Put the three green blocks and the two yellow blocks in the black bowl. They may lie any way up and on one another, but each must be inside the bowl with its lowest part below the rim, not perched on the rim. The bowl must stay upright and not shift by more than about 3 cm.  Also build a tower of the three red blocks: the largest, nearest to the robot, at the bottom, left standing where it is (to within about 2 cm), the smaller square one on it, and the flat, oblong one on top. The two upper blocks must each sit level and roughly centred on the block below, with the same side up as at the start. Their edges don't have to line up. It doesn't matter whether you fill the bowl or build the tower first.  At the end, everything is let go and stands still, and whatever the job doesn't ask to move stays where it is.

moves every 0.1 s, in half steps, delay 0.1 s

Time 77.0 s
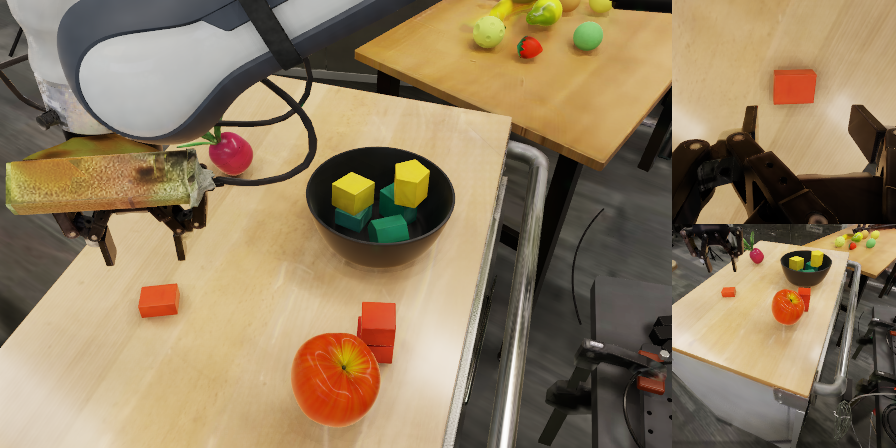C544 R451617358500600499401500489065e566521340

hold
hold
hold
hold
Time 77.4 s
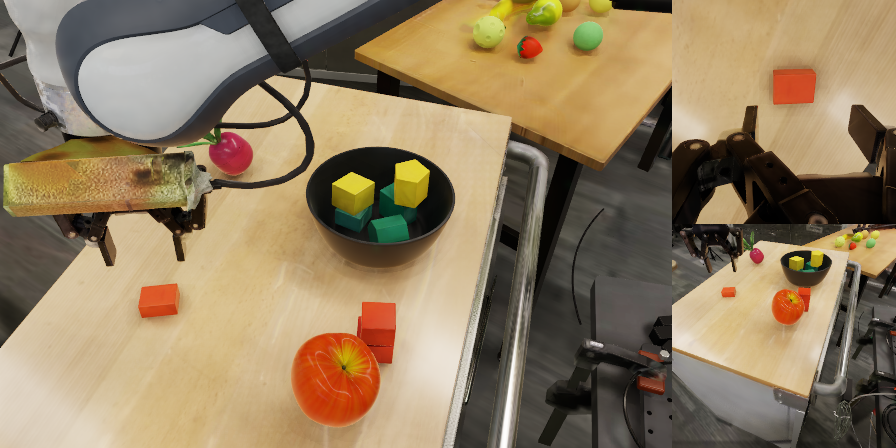C544 R450618358501600500401501490065e566521340

hold
R502512500
R504526498
R504552498
R502574500
R500578500
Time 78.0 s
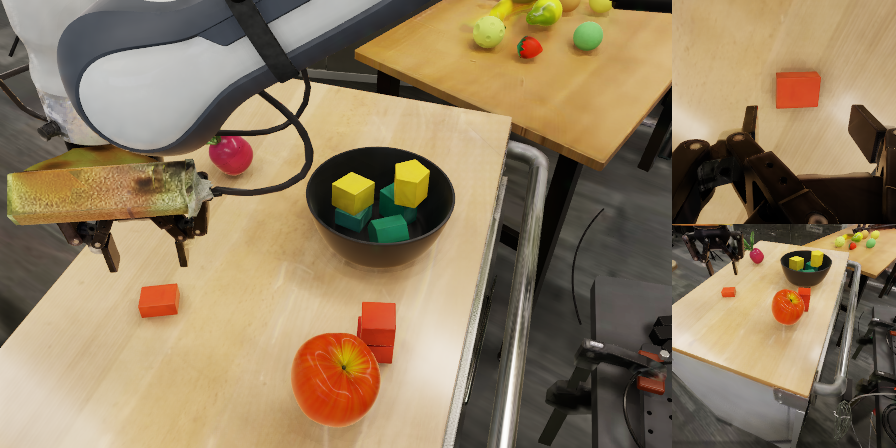C544 R451622358502600499401502490065e564523341

R498576500
R498556500
R500536498
R500518498502502506500
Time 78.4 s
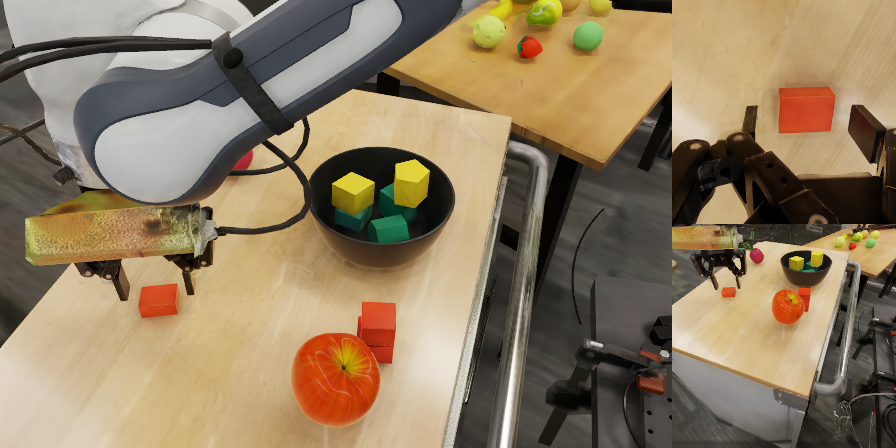C544 R451632358503600499401503490065e562526341

R500506498502502506500
R502500498502502506500
hold
hold
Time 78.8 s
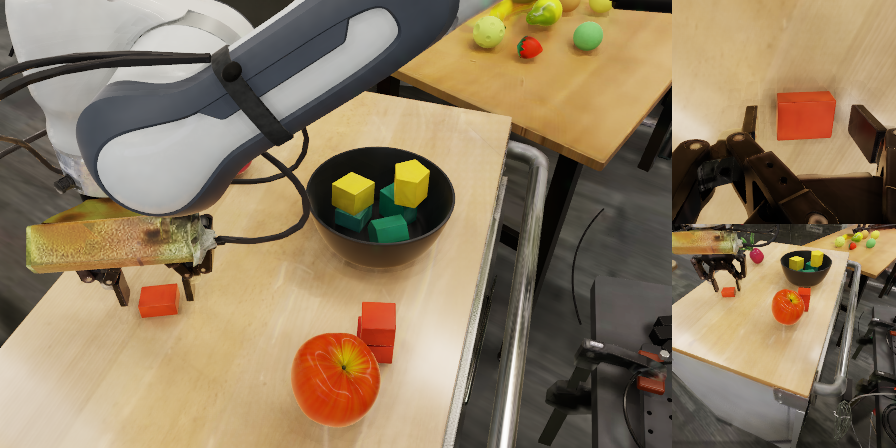C544 R450633358503600500400503491065e561527341

hold
hold
R506500500
R508498500
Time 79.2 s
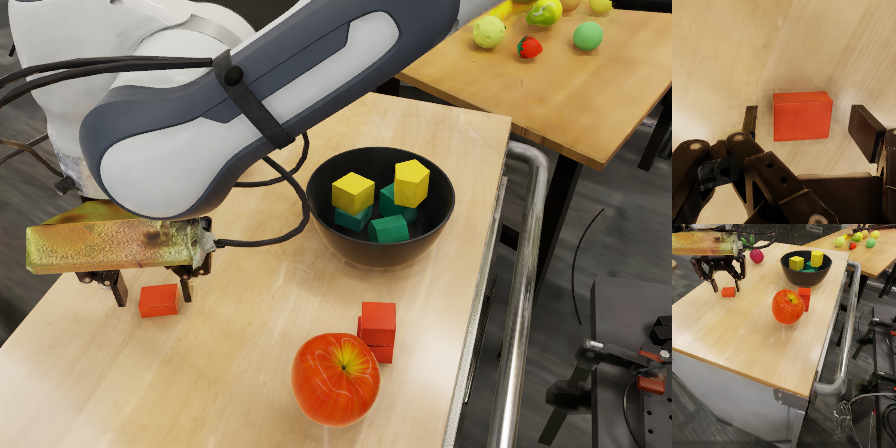C544 R450634358501600500400501491065e561526341

R508494500
R508492500
R506492500
R506492498
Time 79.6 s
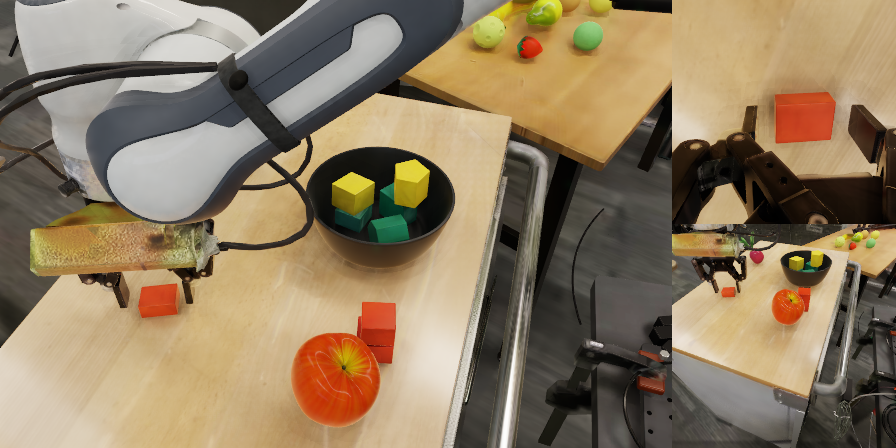C544 R450634358501600500400501491065e562526341

R506494498
R504496500
R504498500
R504498500
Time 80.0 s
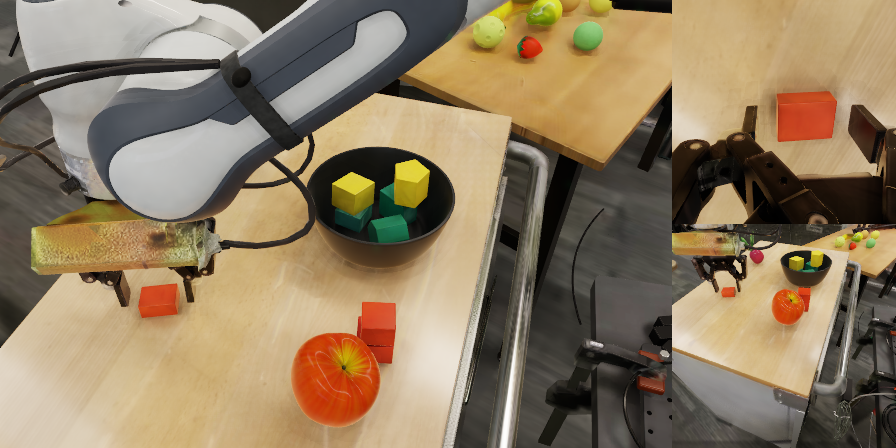C544 R451634358500600500400501491065e562526341

R502498500
R502496500
R502496500
R502496500500500500460
R502496500500500500460
R502496500498500500460
R502496500498500500460
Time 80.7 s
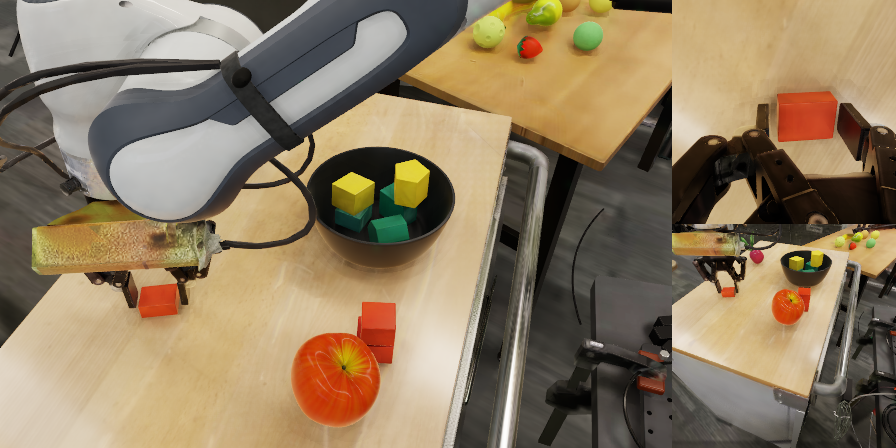C544 R451634358500600500400500491041e562525341

R506482498498500500460
R508470498498500500463
R536432492498500500463
R565400483498502498463
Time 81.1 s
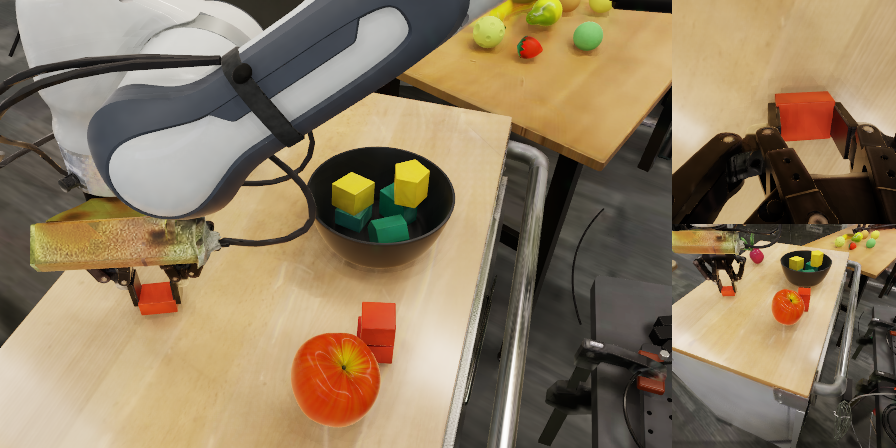C544 R450631358499600501400499491038e565523340

R614378472498504498490
R654364462496506496490
R687386451494508496490
R705412446494508496490
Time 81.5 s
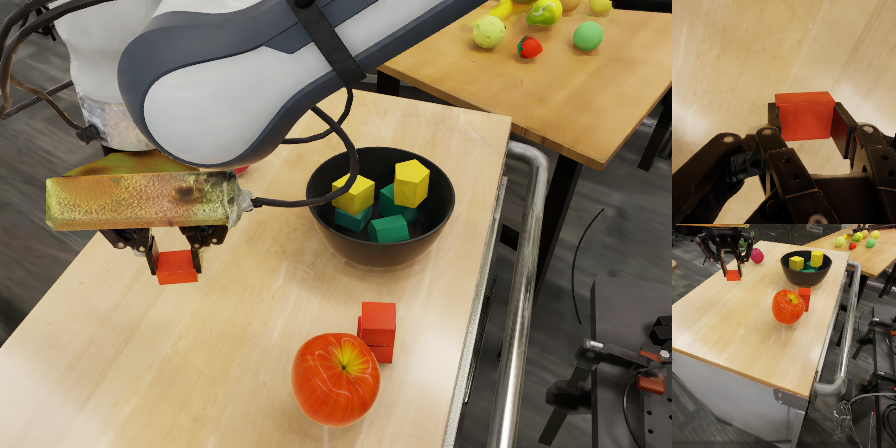C544 R464614355499600502400499493038e578512336

R711450444494510498490
R711478444494510498490
R685498449494508500490
R660506456496508502490
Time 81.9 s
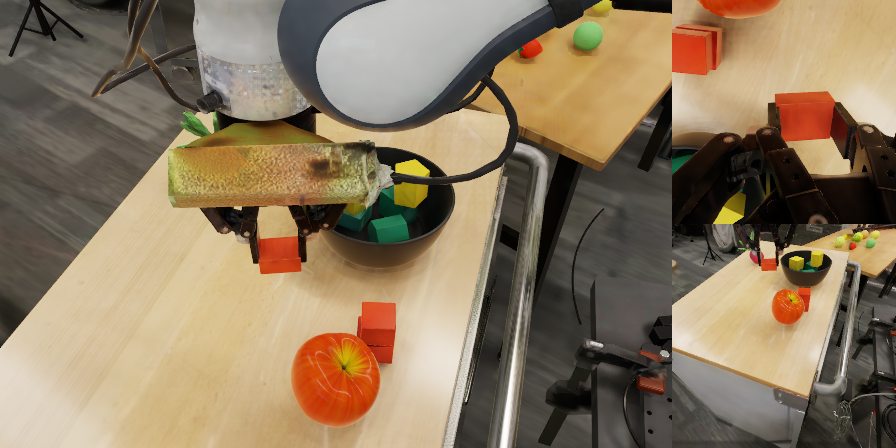C544 R492608349502600502400502496038e600500329

R616526466496506504490
R579542472496504504490
R543552478496504504490
R519554483494502504490
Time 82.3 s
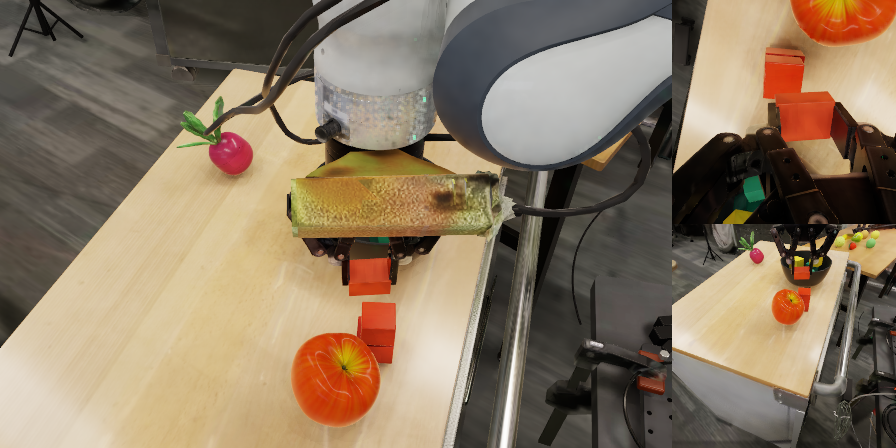C544 R507613346502600502400502498038e613497325

R501542486494502504490
R493528488494502502490
R487516489
R485508489
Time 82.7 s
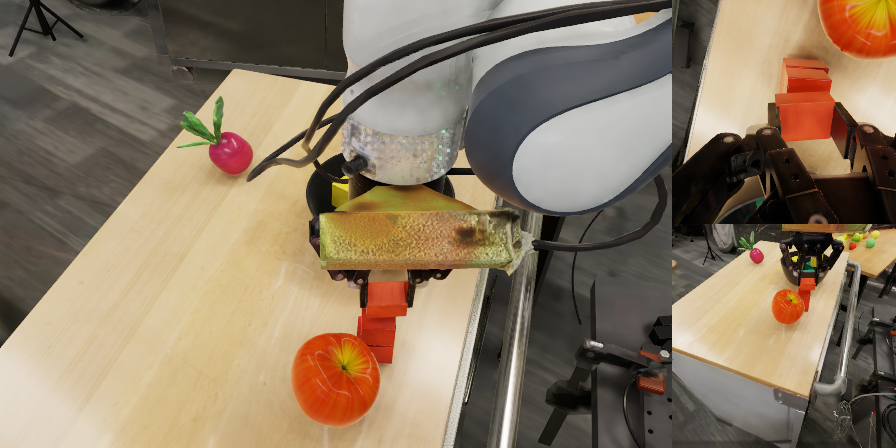C544 R510618345501600502400501499038e614497325

R483506489
R485504489
R485504489
R485504489
R485504489
R485504489
R484504493
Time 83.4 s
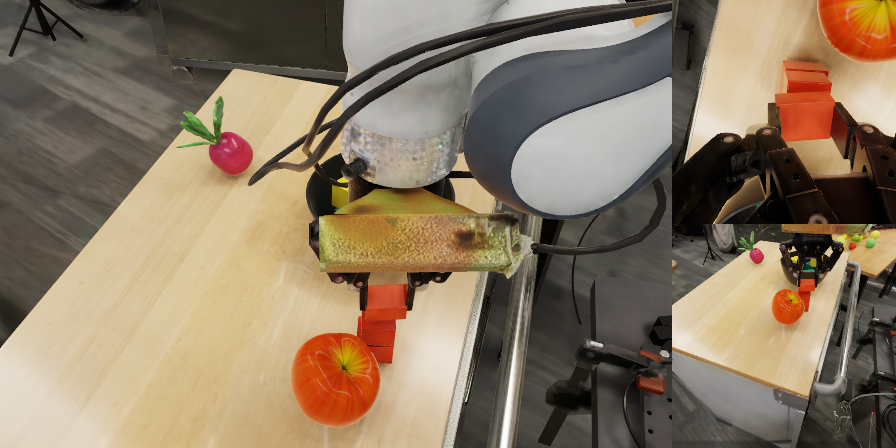C544 R509619344501600501400501499038e613497325

R486502497
R488500501
R490498501
R490496501
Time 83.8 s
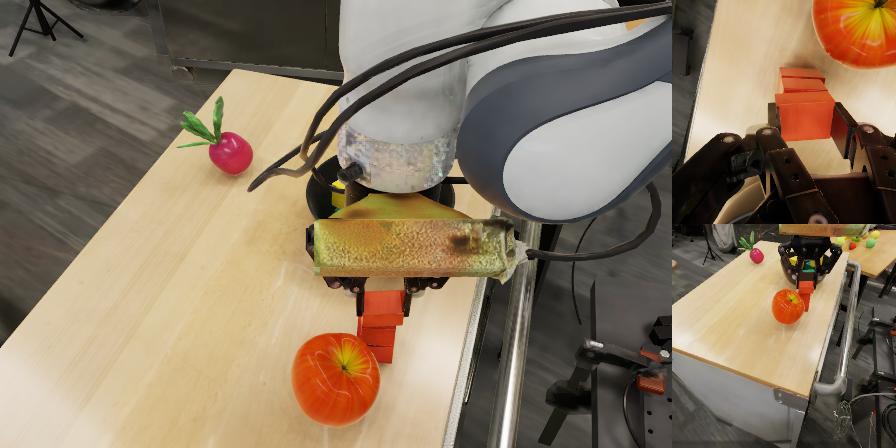C544 R508619344501600500400501500038e612498325

R492496502
R496498500
hold
hold
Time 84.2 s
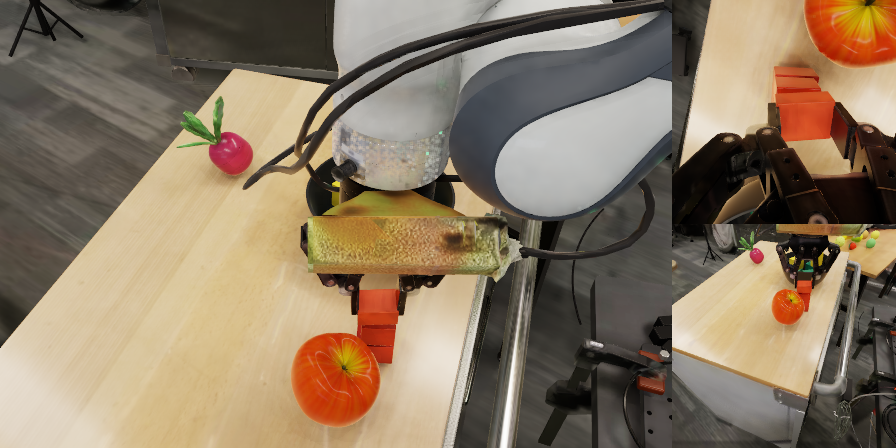C544 R508619344500600500400500500038e612498325

hold
R500498502500498500540
R500498502500498500540
R500498502500498500540
R502498500500498500540
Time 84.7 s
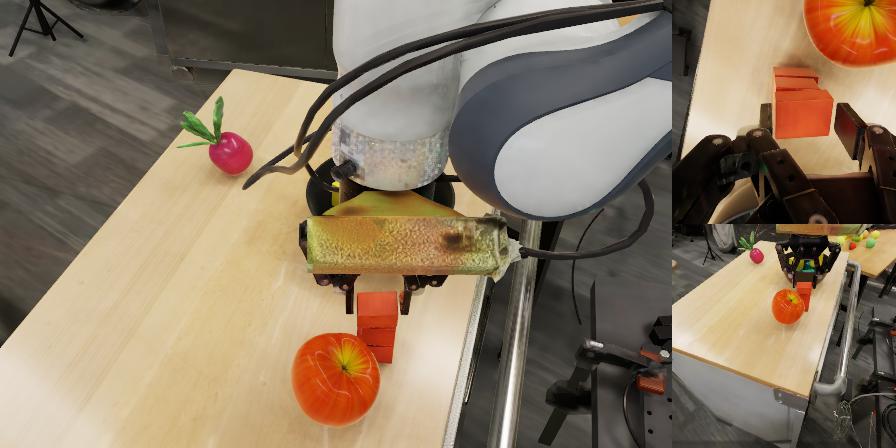C544 R507619344500600500400500500057e612498325

R504484500500498500531
R506472500500498500521
R526434497500498500512
R548400494
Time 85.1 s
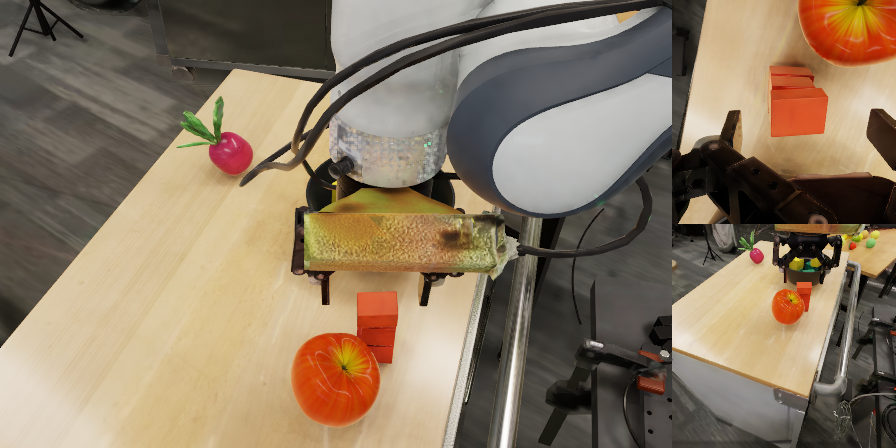C544 R507617344500600500400500500088e614497324

R558380493
R560374493
R550410495
R538448496
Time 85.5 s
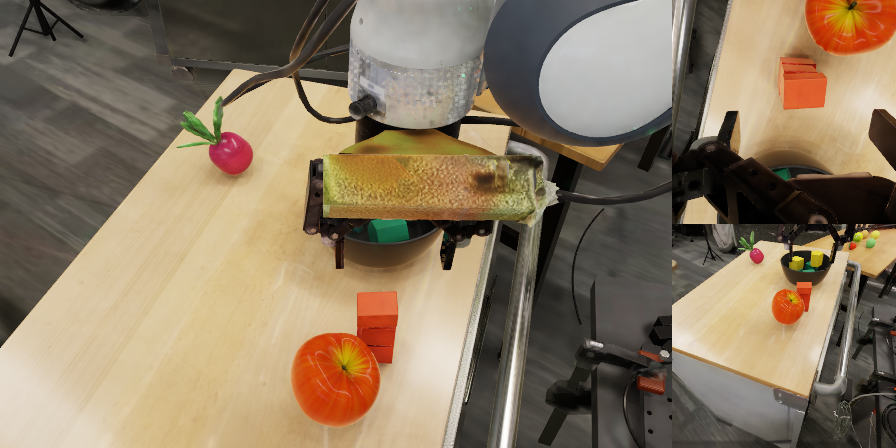C544 R511601343499600500400499500088e622497321

R530480499
R524498499
R522502501
R522502501
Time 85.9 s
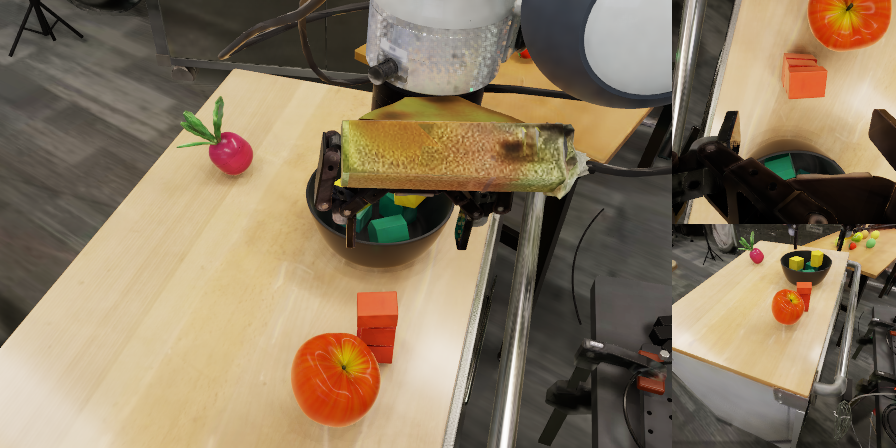C544 R512599343498600501400498500088e627497320

R520502501
R520502501
R520502501
R520502501
R520502501
R518500501
R514498501
R510496499
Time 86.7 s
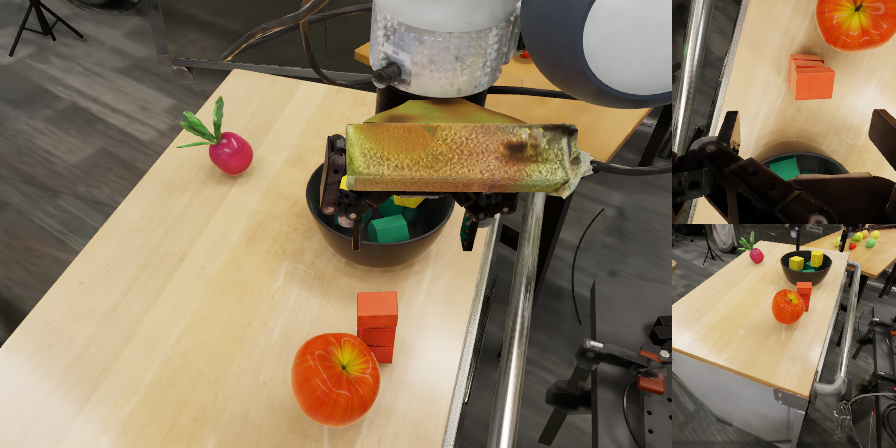C544 R514599343500600500400500500088e627497320

R508496498
R508496498
R506496498
R506496498
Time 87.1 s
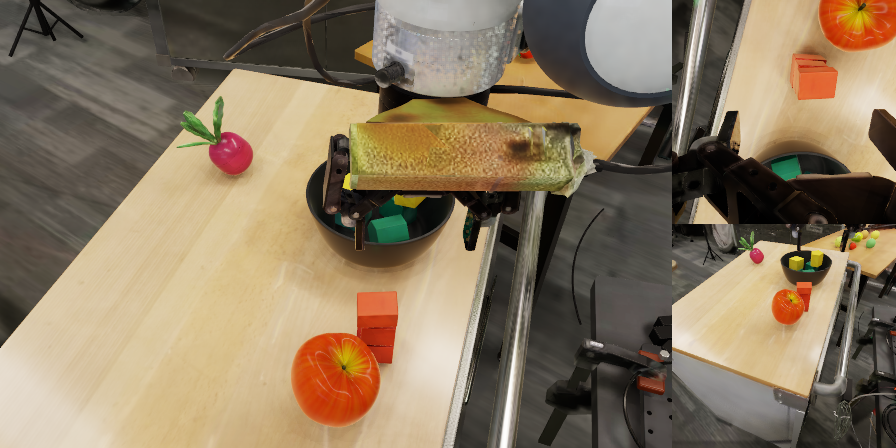C544 R514599343500600500400500500088e627497320

R504496498
R504496498
R504498498
R504498498
R504498498
R504498498
R502496498
R502496498
R502498498
hold
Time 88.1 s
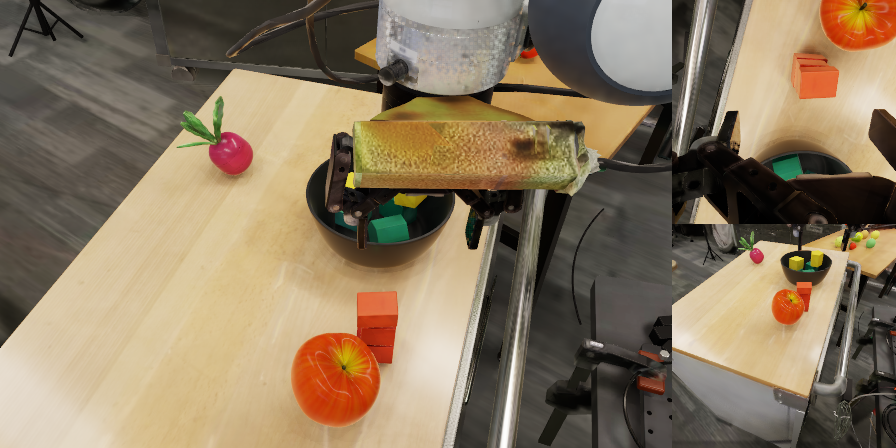C544 R515599343500600500400500500088e628497320

hold
hold
hold
hold
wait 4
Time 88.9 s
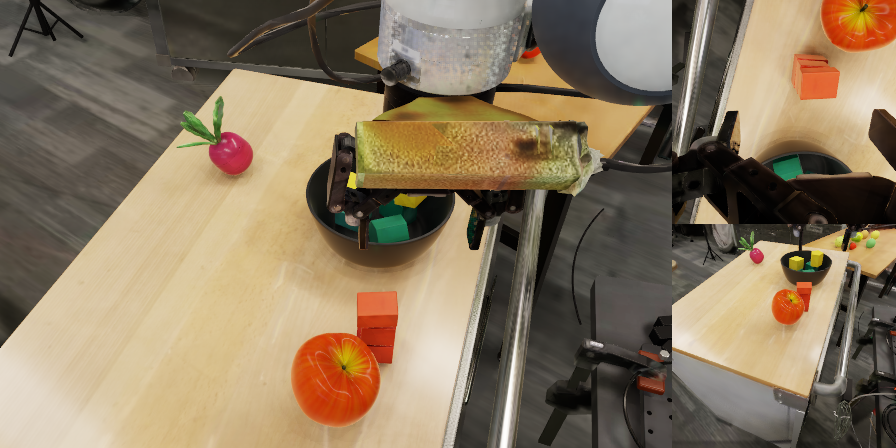C544 R515599343500600500400500499088e628497320

hold
hold
hold
hold
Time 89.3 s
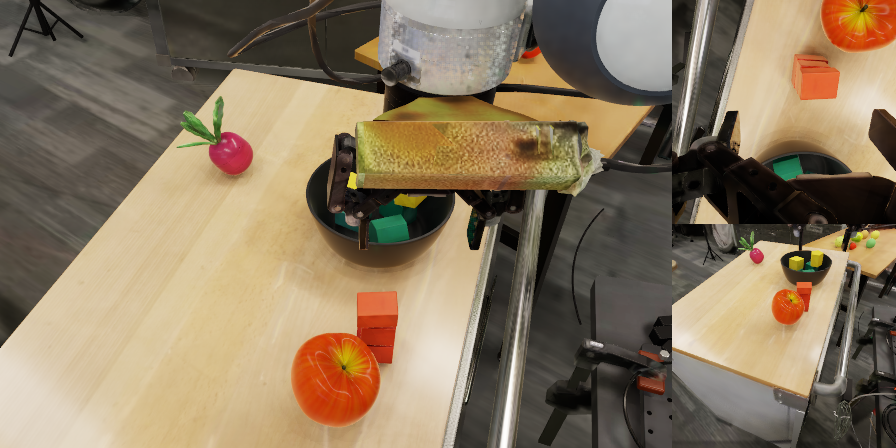C544 R515599343500600500400500499088e628497320

hold
hold
hold
hold
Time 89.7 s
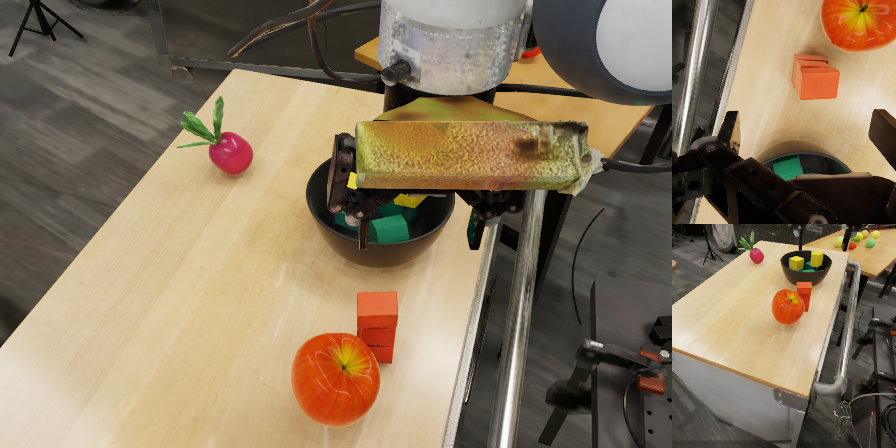C544 R515599343500600500400500499088e628497320

done
